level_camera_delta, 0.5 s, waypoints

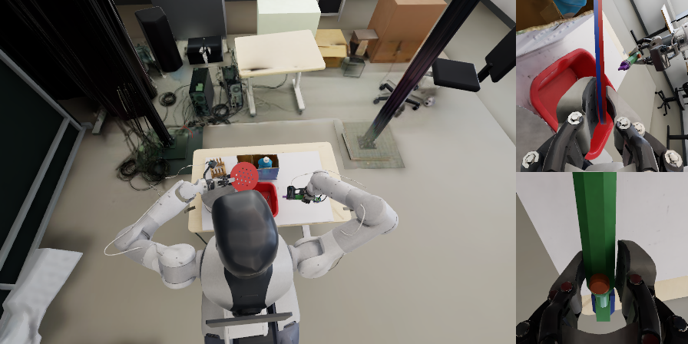R 252 1169 481, -16 98 8, 8 -7 99, 28. L -132 1063 546, 89 25 37, 41 -78 -47, 7. Camera 1294, 0 87 49, 100 0 0

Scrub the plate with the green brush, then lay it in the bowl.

R395417559514557540472 L500500500500500500493
